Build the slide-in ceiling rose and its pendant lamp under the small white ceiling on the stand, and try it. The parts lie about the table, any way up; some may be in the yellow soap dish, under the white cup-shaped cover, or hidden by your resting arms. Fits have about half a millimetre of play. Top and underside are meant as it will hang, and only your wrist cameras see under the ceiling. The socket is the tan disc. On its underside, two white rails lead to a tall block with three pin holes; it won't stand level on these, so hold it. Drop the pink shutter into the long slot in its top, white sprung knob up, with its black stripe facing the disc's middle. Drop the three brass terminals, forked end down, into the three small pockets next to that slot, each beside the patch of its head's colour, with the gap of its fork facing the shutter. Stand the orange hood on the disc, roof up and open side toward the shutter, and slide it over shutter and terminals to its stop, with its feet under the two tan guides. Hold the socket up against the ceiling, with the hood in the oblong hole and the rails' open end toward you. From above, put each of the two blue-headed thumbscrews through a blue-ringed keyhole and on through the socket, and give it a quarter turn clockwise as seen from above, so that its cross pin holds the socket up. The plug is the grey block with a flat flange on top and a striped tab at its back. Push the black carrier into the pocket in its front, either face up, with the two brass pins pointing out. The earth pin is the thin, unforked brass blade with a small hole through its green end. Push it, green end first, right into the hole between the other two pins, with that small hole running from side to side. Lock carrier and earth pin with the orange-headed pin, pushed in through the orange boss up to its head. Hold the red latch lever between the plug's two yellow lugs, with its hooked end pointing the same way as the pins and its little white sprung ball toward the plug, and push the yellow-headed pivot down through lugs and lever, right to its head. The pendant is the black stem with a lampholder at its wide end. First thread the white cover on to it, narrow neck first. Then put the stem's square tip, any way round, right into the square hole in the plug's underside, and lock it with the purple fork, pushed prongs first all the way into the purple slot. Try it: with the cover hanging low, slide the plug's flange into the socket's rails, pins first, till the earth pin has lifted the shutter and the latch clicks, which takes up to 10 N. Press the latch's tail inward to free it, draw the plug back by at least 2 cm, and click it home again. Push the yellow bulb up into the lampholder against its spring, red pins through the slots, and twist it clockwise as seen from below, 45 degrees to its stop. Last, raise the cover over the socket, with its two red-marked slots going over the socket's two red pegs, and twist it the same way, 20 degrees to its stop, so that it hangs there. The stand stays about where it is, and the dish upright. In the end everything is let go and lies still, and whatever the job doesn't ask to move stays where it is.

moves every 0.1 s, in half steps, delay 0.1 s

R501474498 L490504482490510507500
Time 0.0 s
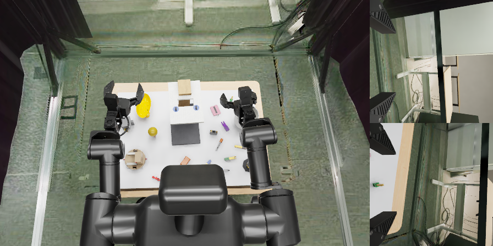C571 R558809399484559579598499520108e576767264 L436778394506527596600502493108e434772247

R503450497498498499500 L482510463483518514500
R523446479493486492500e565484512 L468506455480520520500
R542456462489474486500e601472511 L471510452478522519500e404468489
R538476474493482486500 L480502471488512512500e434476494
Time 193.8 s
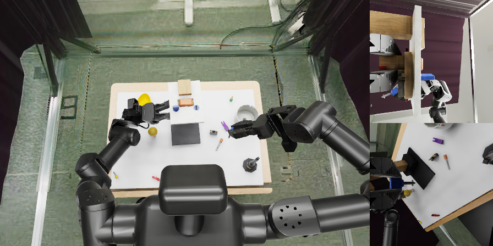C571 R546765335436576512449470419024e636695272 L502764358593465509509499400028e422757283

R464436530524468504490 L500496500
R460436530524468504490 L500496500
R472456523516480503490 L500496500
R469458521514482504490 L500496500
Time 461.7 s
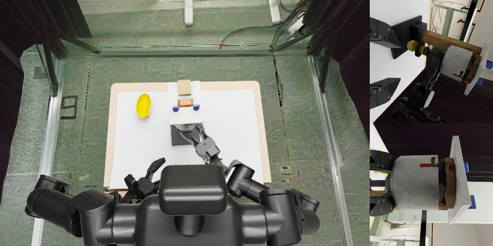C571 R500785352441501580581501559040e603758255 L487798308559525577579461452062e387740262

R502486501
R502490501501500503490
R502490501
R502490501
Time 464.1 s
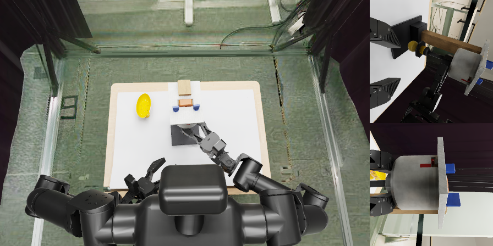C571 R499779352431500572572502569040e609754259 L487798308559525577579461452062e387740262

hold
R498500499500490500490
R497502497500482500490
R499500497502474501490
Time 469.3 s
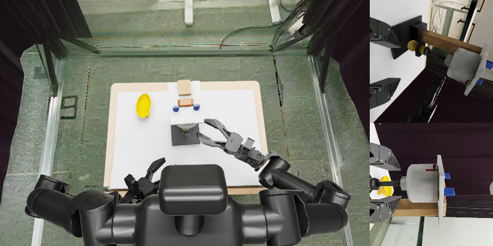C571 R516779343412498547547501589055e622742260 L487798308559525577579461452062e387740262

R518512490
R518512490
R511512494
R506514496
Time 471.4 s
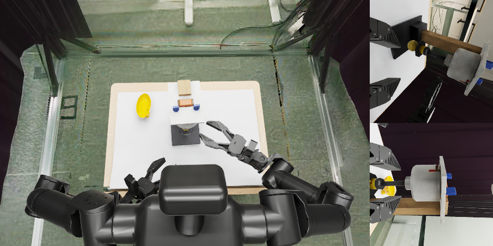C571 R519781341412499547547501588055e623740259 L487798308559525577579461452062e387740262

hold
hold
hold
hold
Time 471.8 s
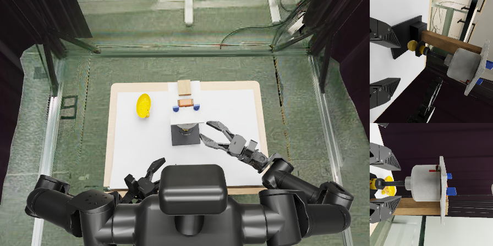C571 R519781341412499547547501588055e623740259 L487798308559525577579461452062e387740262

hold
hold
hold
hold
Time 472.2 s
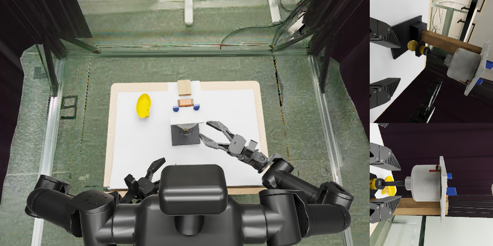C571 R519781341412499547547501588055e623740259 L487798308559525577579461452062e387740262

hold
hold
hold
hold
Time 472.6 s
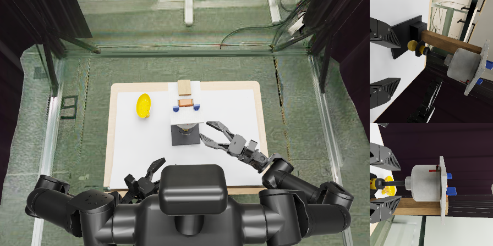C571 R519781341412499547547501588055e623740259 L487798308559525577579461452062e387740262

done
